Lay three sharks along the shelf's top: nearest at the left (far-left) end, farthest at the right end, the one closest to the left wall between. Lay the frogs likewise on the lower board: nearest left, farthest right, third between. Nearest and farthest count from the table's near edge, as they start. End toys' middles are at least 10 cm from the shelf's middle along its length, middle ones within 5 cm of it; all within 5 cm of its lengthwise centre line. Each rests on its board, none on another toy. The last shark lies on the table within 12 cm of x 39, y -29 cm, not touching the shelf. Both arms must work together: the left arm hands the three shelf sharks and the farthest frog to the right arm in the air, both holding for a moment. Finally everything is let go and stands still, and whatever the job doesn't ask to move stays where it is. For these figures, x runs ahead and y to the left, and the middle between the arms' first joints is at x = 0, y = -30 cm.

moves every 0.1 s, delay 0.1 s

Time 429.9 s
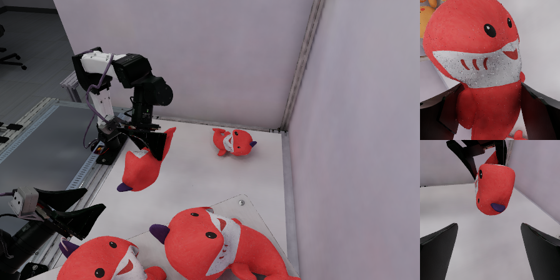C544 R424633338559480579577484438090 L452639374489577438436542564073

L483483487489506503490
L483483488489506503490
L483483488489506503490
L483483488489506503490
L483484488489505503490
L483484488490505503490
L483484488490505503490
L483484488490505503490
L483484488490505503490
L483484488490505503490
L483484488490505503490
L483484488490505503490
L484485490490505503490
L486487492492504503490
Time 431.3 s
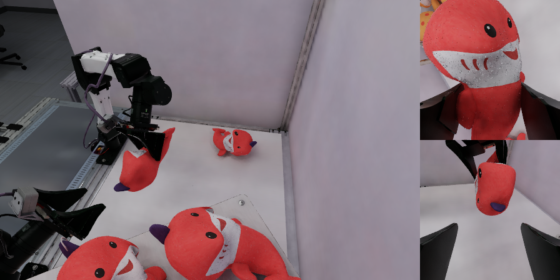C544 R424633338559480579577484438090 L451638373487575435438545564073

L490492494494503503490
L494497495496502503490
L495499495497502503490
L495499495497502503490
L495499496497502503490
R505500502502500500500 L497500498499501502490
R509500504504499500500 L499501500500500500490
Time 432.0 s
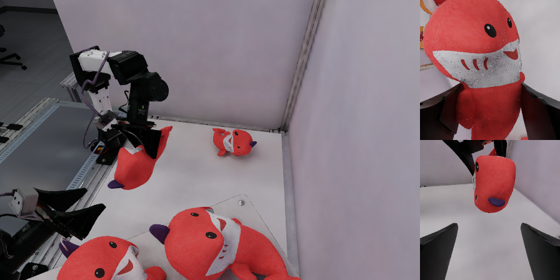C544 R424633338559480579577484438090 L449635372487573433439547563073

R518503510509498502500
R524506516514496504500
R530501528516496504500
R532489538517497501500
R528472539514499496500
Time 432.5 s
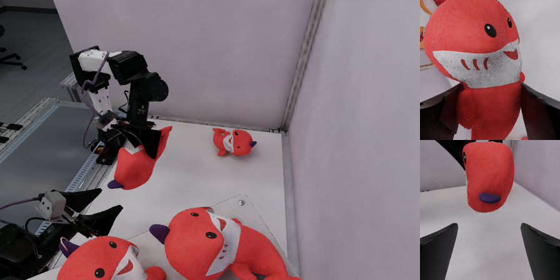C544 R433642343558480579580497440090 L449635372487573433439547563073

R527454535511502490500
R525446525509504488500
R521454520507504490500
R517469516505503494500
R516477515503503496500
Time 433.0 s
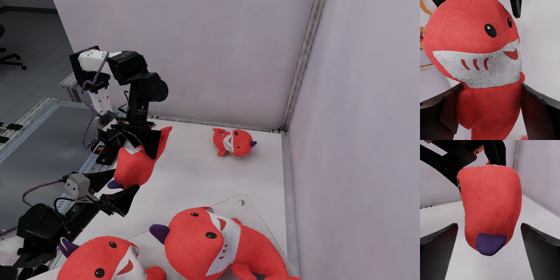C544 R441636355556472578581500442090 L449636372487573433439547563073

R512480511503502496500
R508480508503502496500
R505482505503501496500
R504482505502501496500
R504482505502501496460
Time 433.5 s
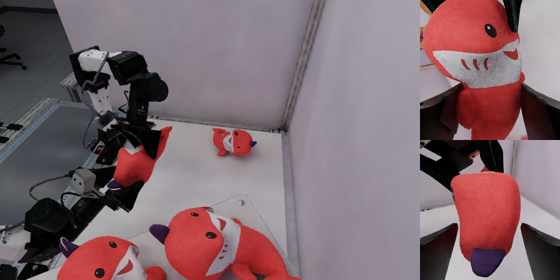C544 R443635357557472577580500440090 L449636372487573433439547563073

R504482505502501496460
R504483504502501496460
R504483504502501496460 L499501502
R504483504502501496460 L499501502
R504483504502501496460 L499501502
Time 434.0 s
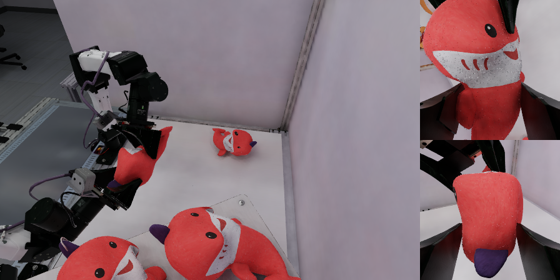C544 R443635358557472577580500441075 L450635371487573432439548563073

R504483504502501496490 L499501502
R504483504502501497490 L499501501
R504483503502501497490 L498501501
R504484502502501497490 L498502500
R504486501503501497490 L498503499
R503486501503501497490 L498503499
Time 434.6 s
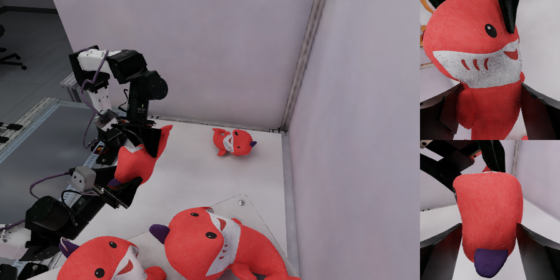C544 R444634359556472578581499441074 L450635372489573432439549563073

R503486501503501497490 L498503499
R503486501503501497490 L498503499
R503486501503501497490 L498503499
R503486501503501497490 L498503499
R503486500503501497490 L497503498
R503486500503501497490 L497503498
R502486500503501497490 L497503498
R502486500503501497490 L497503498
R502486500503502497490 L497503498
R502486500503502497490 L497503498
R502486500503502497490 L497502498
R502486500503501497490 L497502498501501502519
R502486500503501497490 L497502498501501502519
R502486500503501497490 L497502498500501502518
R501488500502501497490 L499502498
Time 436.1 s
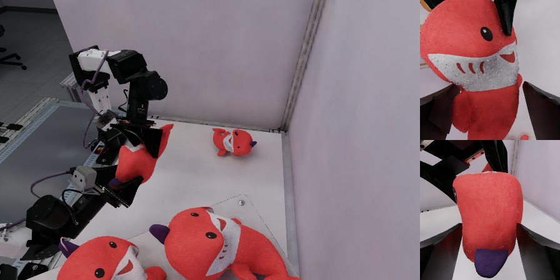C544 R444633359557471577580499440074 L450635372488573433439548563090

R500490500502501498490 L500495505
R500490499502501498490 L501488511
R500491499 L503475524500499501500
R501493497 L505464534500498500500
R506500491499504502490 L518463555503484497500
